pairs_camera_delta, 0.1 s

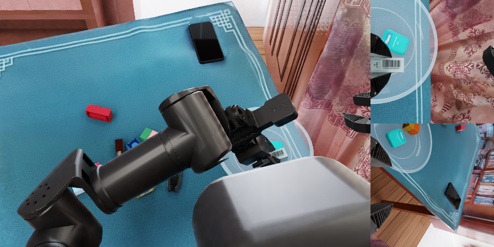R 381 -33 896, -68 -17 71, 61 -67 42, 54. L 195 74 891, 57 31 77, 25 82 -51, 23. Camera 870, 0 -53 -85

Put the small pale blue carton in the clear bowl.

R: position x=+0 y=+0 z=+0 rotation rx=+0.0 ry=+0.1 rz=+0.0 grip=+1 | L: position x=+6 y=+8 z=+12 rotation rx=+0.0 ry=-0.1 rz=-0.1 grip=-11
